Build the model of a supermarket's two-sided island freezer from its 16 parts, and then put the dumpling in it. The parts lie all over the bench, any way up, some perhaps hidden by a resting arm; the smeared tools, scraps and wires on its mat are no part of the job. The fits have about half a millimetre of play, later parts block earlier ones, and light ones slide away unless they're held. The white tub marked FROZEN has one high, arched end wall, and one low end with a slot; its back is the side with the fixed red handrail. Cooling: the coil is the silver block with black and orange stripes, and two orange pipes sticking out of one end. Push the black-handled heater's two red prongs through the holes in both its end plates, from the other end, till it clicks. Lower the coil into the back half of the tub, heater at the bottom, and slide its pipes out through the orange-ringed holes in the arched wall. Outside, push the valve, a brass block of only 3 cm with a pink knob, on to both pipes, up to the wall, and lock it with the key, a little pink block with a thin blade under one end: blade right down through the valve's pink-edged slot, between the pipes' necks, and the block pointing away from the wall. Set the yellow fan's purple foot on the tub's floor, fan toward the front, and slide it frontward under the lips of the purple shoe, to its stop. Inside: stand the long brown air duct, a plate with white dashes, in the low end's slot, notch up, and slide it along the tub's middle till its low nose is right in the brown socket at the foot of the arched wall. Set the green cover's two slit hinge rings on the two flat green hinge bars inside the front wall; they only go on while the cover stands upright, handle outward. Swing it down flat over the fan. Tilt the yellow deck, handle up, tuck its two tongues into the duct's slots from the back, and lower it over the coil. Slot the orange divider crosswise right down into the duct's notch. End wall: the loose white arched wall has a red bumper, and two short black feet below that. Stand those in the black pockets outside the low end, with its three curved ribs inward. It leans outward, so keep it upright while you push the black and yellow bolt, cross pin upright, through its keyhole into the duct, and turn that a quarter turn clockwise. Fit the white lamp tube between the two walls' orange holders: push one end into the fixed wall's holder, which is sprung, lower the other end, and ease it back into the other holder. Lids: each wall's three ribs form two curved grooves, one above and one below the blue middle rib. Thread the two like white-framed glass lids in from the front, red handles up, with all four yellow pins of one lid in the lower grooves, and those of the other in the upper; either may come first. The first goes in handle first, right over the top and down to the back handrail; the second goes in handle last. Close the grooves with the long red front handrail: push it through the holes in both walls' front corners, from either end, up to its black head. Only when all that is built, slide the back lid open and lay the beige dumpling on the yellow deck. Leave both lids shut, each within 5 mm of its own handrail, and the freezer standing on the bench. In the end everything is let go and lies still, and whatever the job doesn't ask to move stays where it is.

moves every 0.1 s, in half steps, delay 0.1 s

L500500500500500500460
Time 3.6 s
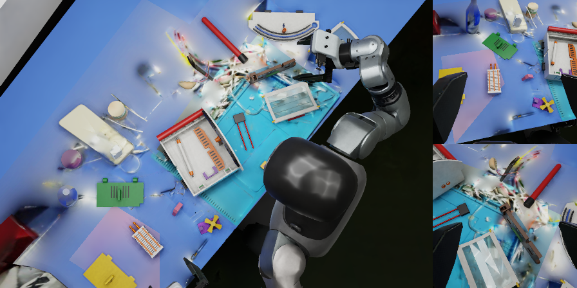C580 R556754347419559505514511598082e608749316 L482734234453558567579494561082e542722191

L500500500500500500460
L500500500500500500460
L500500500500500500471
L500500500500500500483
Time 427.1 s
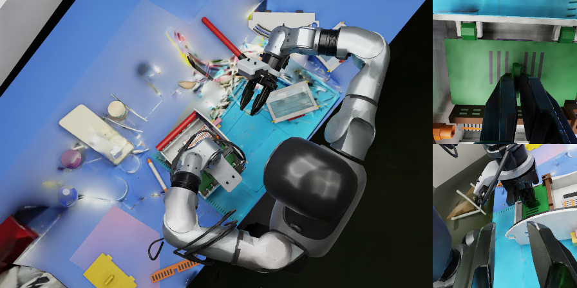C580 R527755319458528413434556550026e586722343 L503790289503600495430498429006e489722255

hold
hold
hold
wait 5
L498498501500500500523
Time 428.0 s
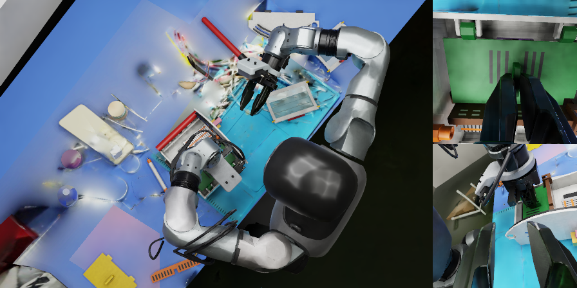C580 R527755319458528413434556550026e586722343 L503790289503600495429498429006e489722256

L498498501500500500523
L498498501500500500513
hold
hold
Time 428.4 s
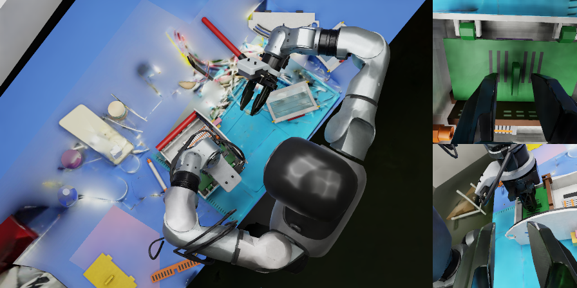C580 R527755319458528413434556550026e586722343 L503790289503600495429498430029e489722256

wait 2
L498486501
L498474501
L502464499
L503462498
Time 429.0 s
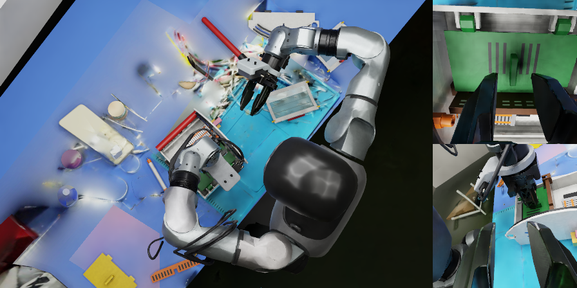C580 R527755319458528413434556550026e586722343 L502787290502600495429498429029e489720255

L504474499
L506488498
L503498498
hold
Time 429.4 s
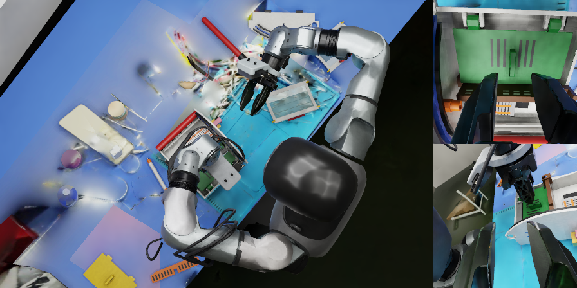C580 R527755319458528413434556550026e586722343 L502783290502600495429498430029e489718255

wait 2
L500470500
L500440500
L500450500
L506480498
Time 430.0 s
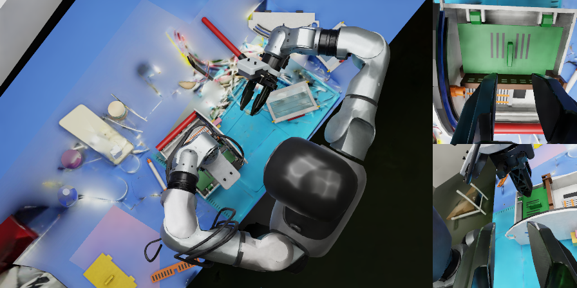C580 R527755319458528413434556550026e586722343 L501778290501600495429498429029e489715254

L505498497
hold
hold
L496500505503496501500e499504498
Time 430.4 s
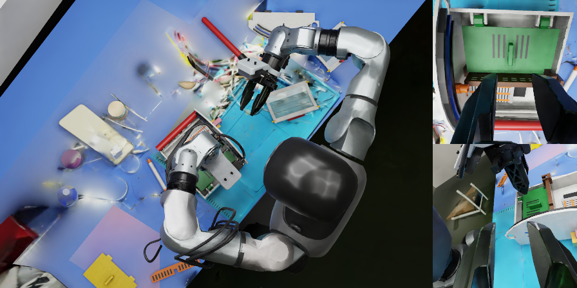C580 R527755319458528413434556550026e586722343 L502776290503600495429498430029e489714253

L481502515508488502500e494514492
L456506527517472503500e491528482
L421510533525454505500e488540472
L387510529529438507500e489550462
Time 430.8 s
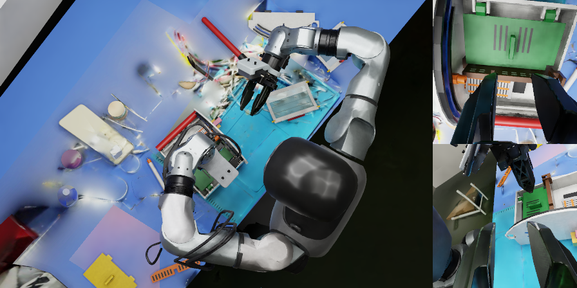C580 R527755319458528413434556550026e586722343 L498777292504600501436503423029e488718251

L358516510527424511500e491556453
L332522475523410516500e495558446
L313528428513400520500e501554437
L311534376504394524500e508550432
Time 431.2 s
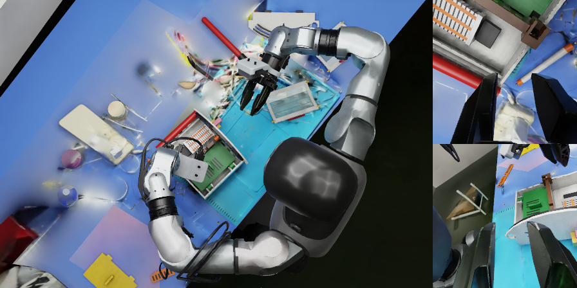C580 R527755319458528413434556550026e586722343 L480782292497599513470512405029e486727243

L325538328494392523500e515544432
L351534287485394524500e518534433
L385526269477402523500e521524438
L421516269473414521500e521516445
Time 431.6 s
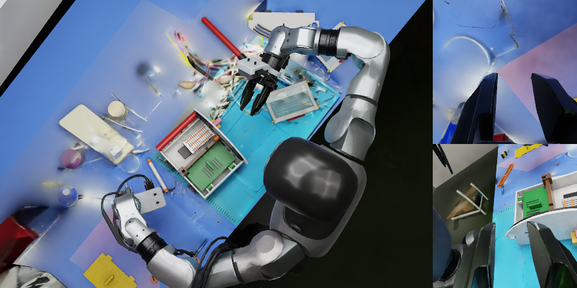C580 R527755319458528413434556550026e586722343 L449792259479598498540506408029e489736229

L453506293472428516500e519510456
L475498332476444514500e516504466
L489494390482464509500e512502478
L494494441490482507500e507500488
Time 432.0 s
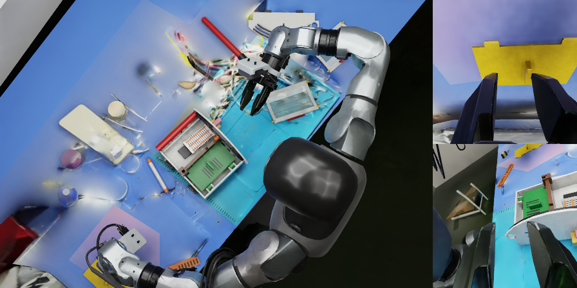C580 R527755319458528413434556550026e586722343 L442794229477594476571499429029e492738222

L497496473495492503500
L499498484496496501500
L500500486
L499500488
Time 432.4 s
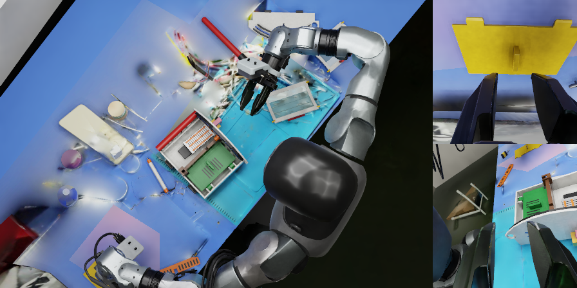C580 R527755319458528413434556550026e586722343 L441793223477593471576499435029e493738221

L502500492
L502500492
L501502494
L502502492
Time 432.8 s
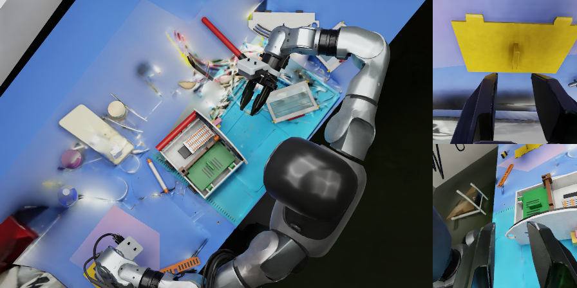C580 R527755319458528413434556550026e586722343 L441793222477593471576499436029e493738221

L502502492
L503502493
L503502493
L501502494
L502502492
L501500494497500499500
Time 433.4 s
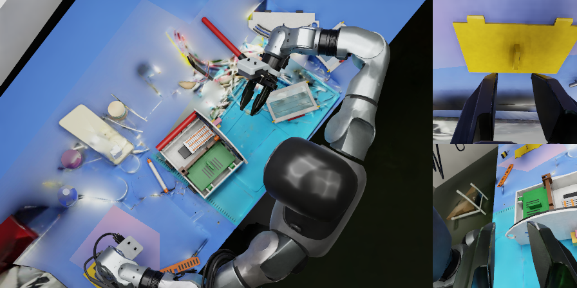C580 R527755319458528413434556550026e586722343 L441793223477593471576499435029e493738221

L500500500500500500500
hold
hold
hold
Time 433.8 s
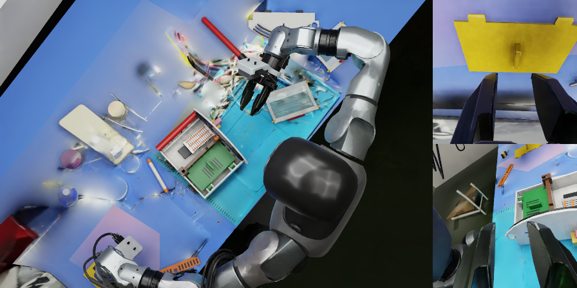C580 R527755319458528413434556550026e586722343 L441793223477593472576500436029e493738221

hold
L502514492496500501500
L502526489494500502500
L500532486
L496528483
L493524483
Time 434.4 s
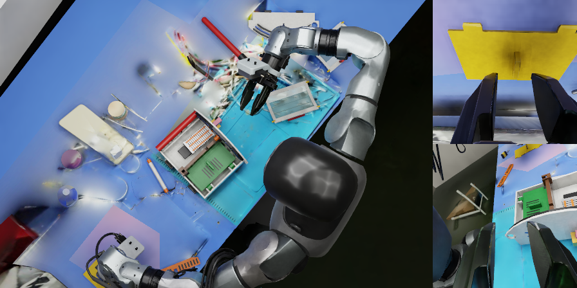C580 R527755319458528413434556550026e586722343 L441797222476593471576499435029e493739222

L497514488
L498514489
L496514491
L497516488
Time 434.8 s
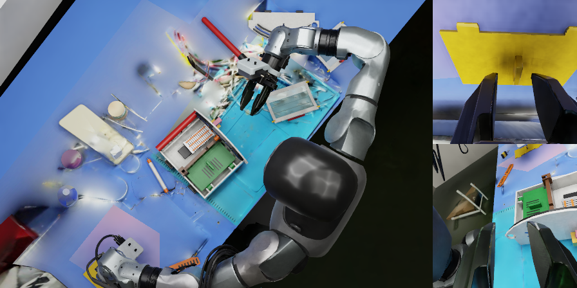C580 R527755319458528413434556550026e586722343 L440799221476592470577500436029e492740225

L498516487
L499514488
L499508491
L500504493
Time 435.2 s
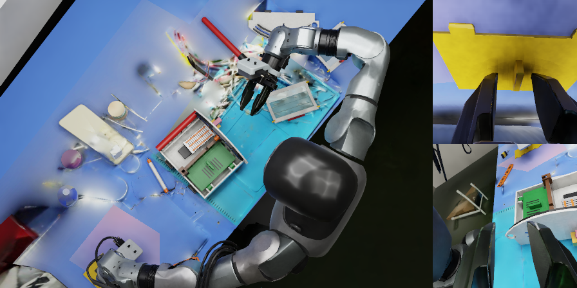C580 R527755319458528413434556550026e586722343 L439802220476592470577499436029e491741228

L501502494
L501502497
L501502497
L501502494
hold
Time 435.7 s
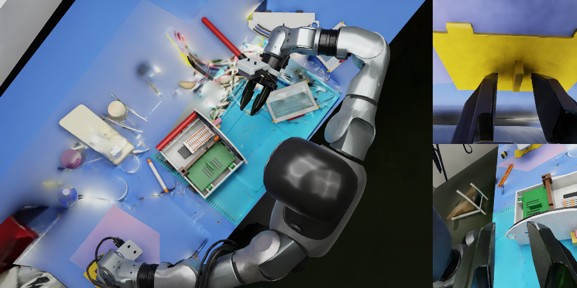C580 R527755319458528413434556550026e586722343 L439802220476592470577499436029e491741228

hold
hold
L501500497497502499471
L499500498498500501471
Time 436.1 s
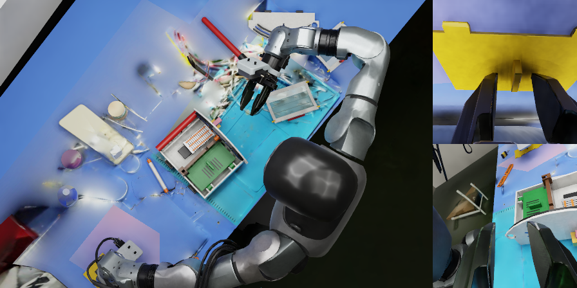C580 R527755319458528413434556550026e586722343 L439802219476592470577499436029e491741228

L500500500500500500485
L500500500500500500495
L502500499500500500495
L502500499500500500495
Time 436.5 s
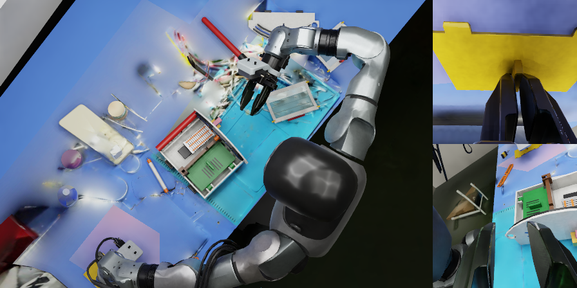C580 R527755319458528413434556550026e586722343 L439802219476592469577499436006e491741228

L501488502
L503476501
L502466503
L502464506
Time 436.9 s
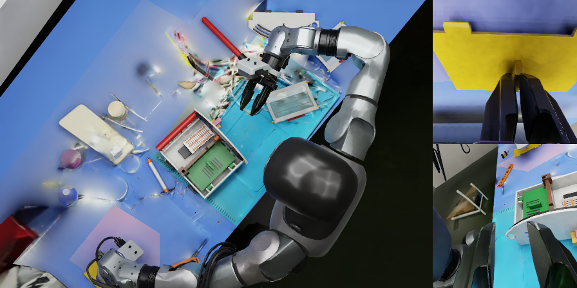C580 R527755319458528413434556550026e586722343 L440800220476592469576498435006e491740226

L501476504
L500488500
L501496497
L498496494
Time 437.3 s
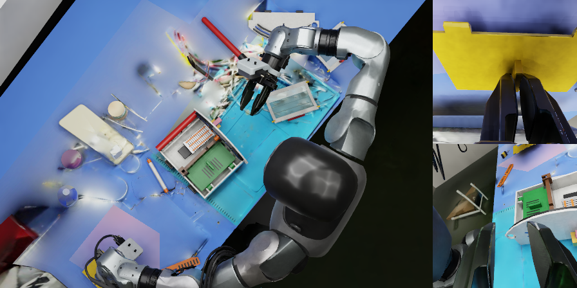C580 R527755319458528413434556550026e586722343 L440797221476592470575498434006e492739223

L500496493
L500496493
L498496494
L498496494
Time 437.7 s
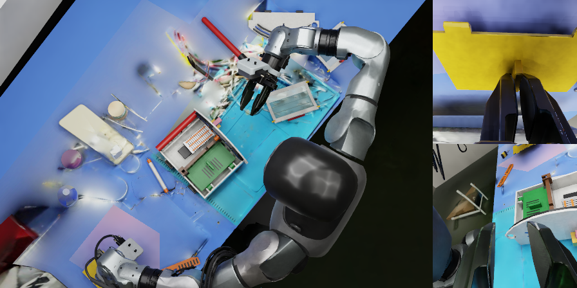C580 R527755319458528413434556550026e586722343 L440797221476592470575498434006e492739223

L498496494
L499496496
L499496496
L498496497
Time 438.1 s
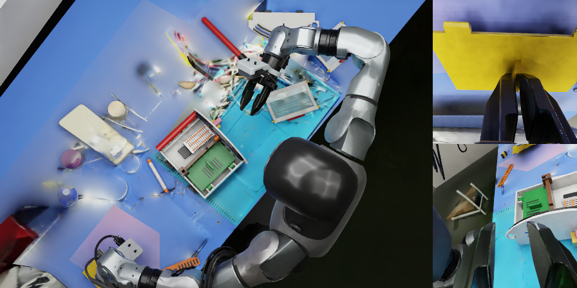C580 R527755319458528413434556550026e586722343 L440797221476592470575498434006e492739223

L498496494
L500498493
L498496494
L498496494
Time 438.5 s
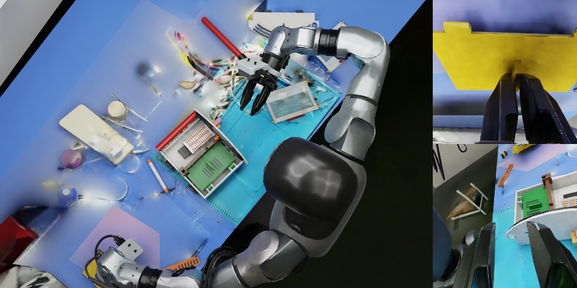C580 R527755319458528413434556550026e586722343 L440797221476592470575498434006e493739222

L502486503502512506495
L504476514499528510495
L511464538502540513495
L516460559504544517495
L522460569506542516495
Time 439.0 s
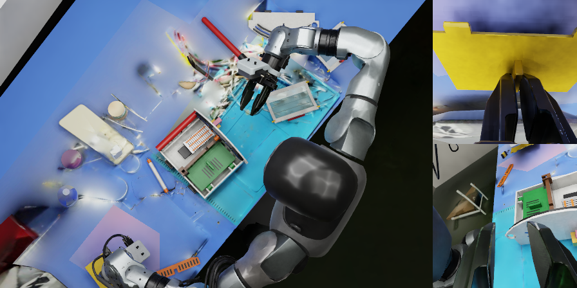C580 R527755319458528413434556550026e586722343 L442793223467590473563499422006e495737216

L527462580506542516495
L520468563505530511495
L522470558503526512495
L525470560503524512495
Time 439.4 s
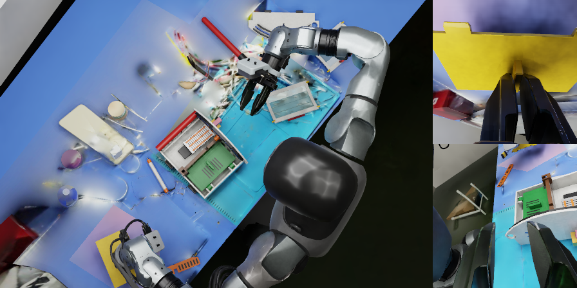C580 R527755319458528413434556550026e586722343 L447789234457589484542505410006e498734211

L528470560502524513495
L529470565501524512495
L529472565501524512495
L532472570501526512495
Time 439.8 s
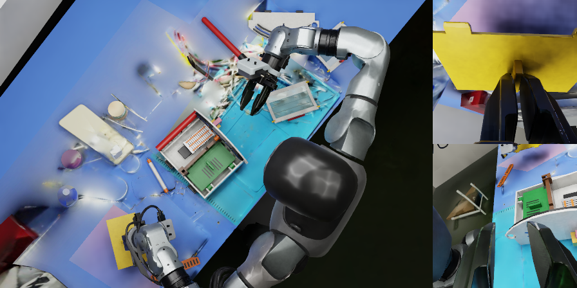C580 R527755319458528413434556550026e586722343 L452785245450586493527507404006e498733211

L524482547501518509495
L523482549501516509495
L528482556501518509495
L535478570502524511495
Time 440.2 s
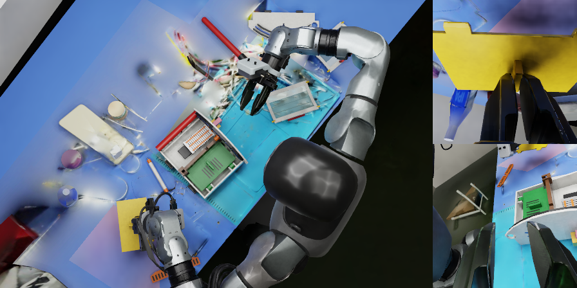C580 R527755319458528413434556550026e586722343 L457782255446584500513508401006e497735213

L523484545501516509495
L524486547501516509495
L527484554501518509495
L536482572503524508495e482510538
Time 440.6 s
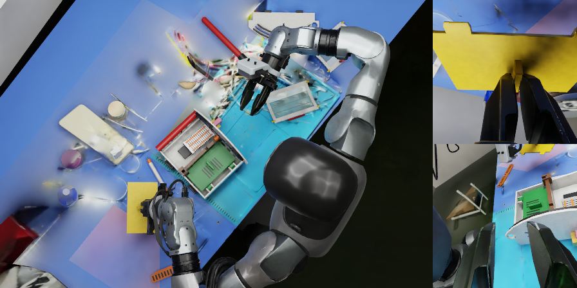C580 R527755319458528413434556550026e586722343 L462780266443582508500509400006e495738217

L524488544500516507495e486498526
L529494543499516506495
L534494554500520507495
L538486571503526508495
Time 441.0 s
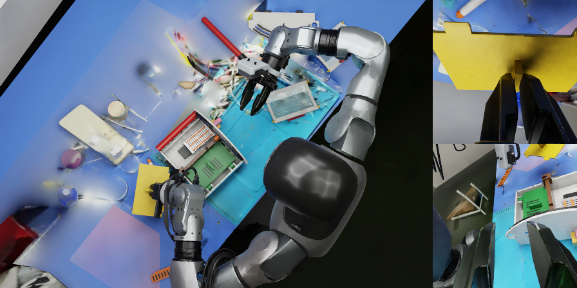C580 R527755319458528413434556550026e586722343 L467778276441579515486509401006e493740222

L524490544500516507495
L526494543500518507495
L531492554499524510495e488494539
L533490564502528511495e487490545
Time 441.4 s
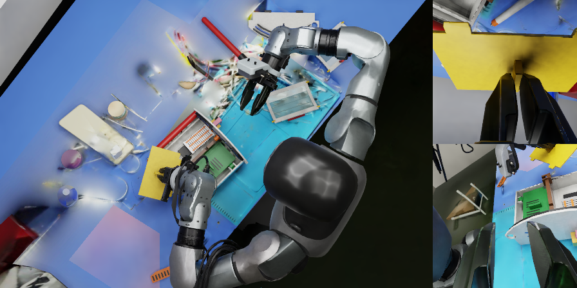C580 R527755319458528413434556550026e586722343 L471777284440577522476509403006e491742229

L535498560499528510495
L535504556500528507495
L530498552501526509495
L522500541502526511495
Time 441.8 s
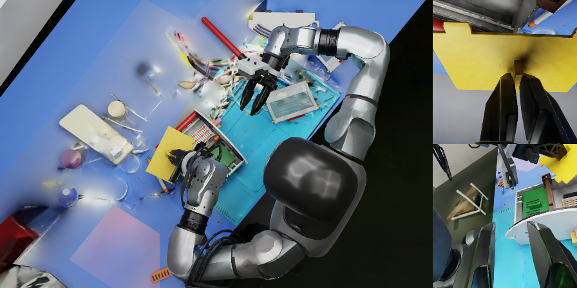C580 R527755319458528413434556550026e586722343 L478776297441573534456506411006e489741237

L519502536503524508495
L516500531503522508495e494488513
L514498529503518508495e496486515
L511500519503512505495
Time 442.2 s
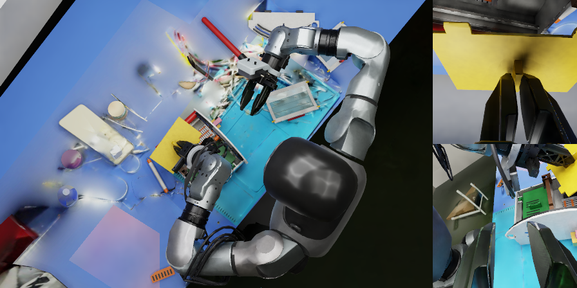C580 R527755319458528413434556550026e586722343 L481776302443571543443503418006e489741240

L509504513504512502495
L510502515505516504495
L510502515503520505495
L510504515503520508495
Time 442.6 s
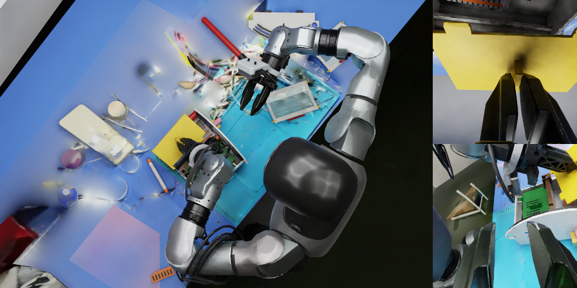C580 R527755319458528413434556550026e586722343 L483778305446569548436503424006e489740241

L506502513502516506495
L501498509502508503495
L502496506
L499492506
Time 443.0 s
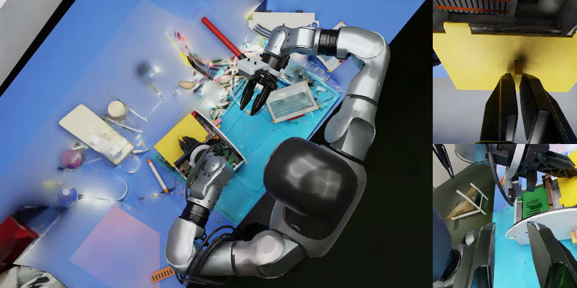C580 R527755319458528413434556550026e586722343 L483779306448568552430501429006e489740241

L499492506
L501492504
L501492504
L501492504
L501492504
L501492504
L501492504
L501492504
L499494503
L501496502
hold
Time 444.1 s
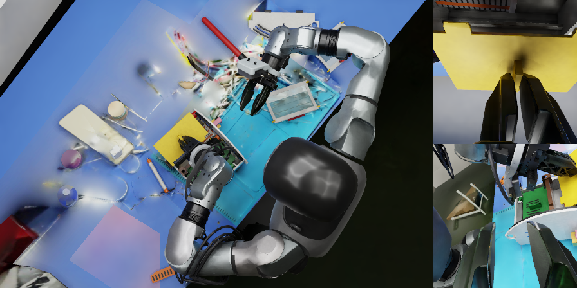C580 R527755319458528413434556550026e586722343 L483778306448568553429501429006e489740241

hold
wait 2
L503508501
L506516501
L510524501
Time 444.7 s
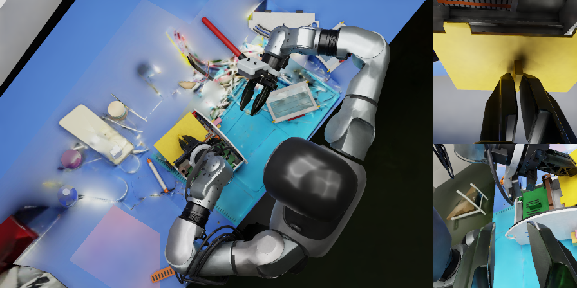C580 R527755319458528413434556550026e586722343 L484778307448567553429501430006e489740241

L510526501
L510526501
L509524499
L506520498501500502495
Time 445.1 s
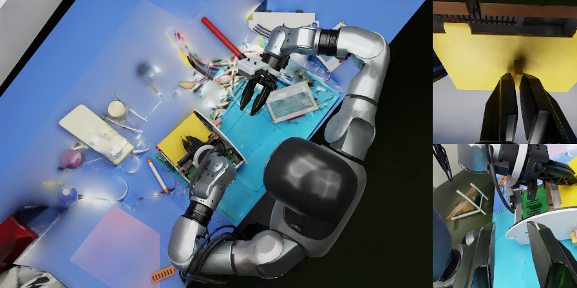C580 R527755319458528413434556550026e586722343 L485782307448567553429501430006e490742241

L506518498502500499495
L506518498
L506514498
L506516498498500497495
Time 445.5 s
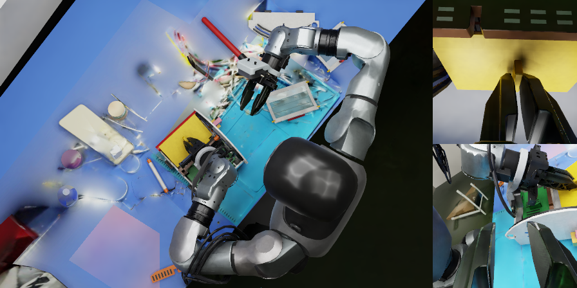C580 R527755319458528413434556550026e586722343 L486785306448567554429501430006e491744241

L508518497
L508516497
L506510498
L504506499
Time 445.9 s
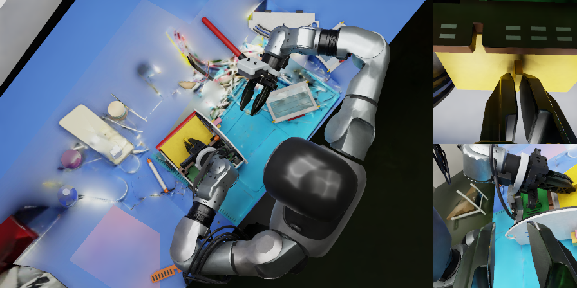C580 R527755319458528413434556550026e586722343 L486786306449567553429501430006e491745241

L504506499
L503506498
L503506498
L503506498
L502506499
L503506498
L502504499
L502504499
L502504499
L502504499
L502504499
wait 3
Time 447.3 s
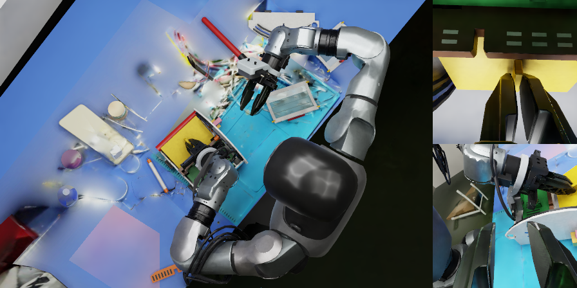C580 R527755319458528413434556550026e586722343 L487787306449568553429501430006e491745241

L501500502
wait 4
L502502499498500497495
L505504497495500496495
L507506496493500493495
L507506496491500494495
L506506494492500496495
L506504494495500496495
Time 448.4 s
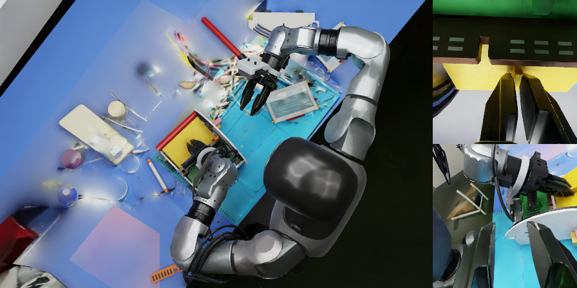C580 R527755319458528413434556550026e586722343 L488788305451571550430502429006e491745242

L505502497
L505502497
L503502498
L503502498
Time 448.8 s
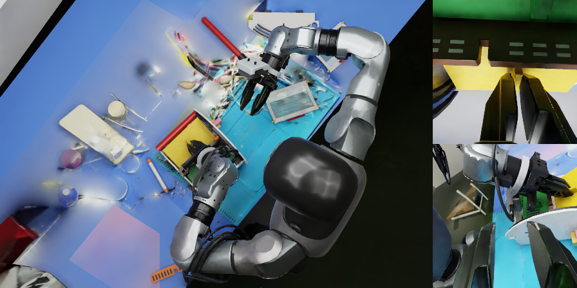C580 R527755319458528413434556550026e586722343 L488788305451572549430502429006e491745242

L503502498
L503502498
L503502498
L503502498
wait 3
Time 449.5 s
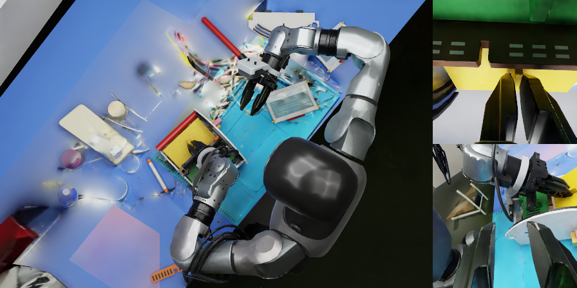C580 R527755319458528413434556550026e586722343 L488788305452572549430501429006e491745242

hold
hold
hold
hold
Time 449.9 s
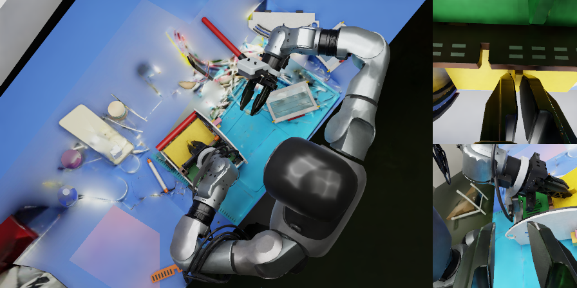C580 R527755319458528413434556550026e586722343 L488789305452573549430501429006e491745242

L498502501493500493495
L498506501486500486495
L498510501479500480495
L498512501478500478495
L498512501476500478495
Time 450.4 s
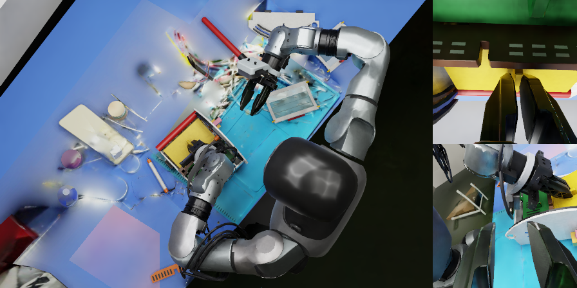C580 R527755319458528413434556550026e586722343 L488789305457579544429501429006e490743244

L498512501476498478495
L498512501478498478495
L497512502479498480495
L498508501487500487495
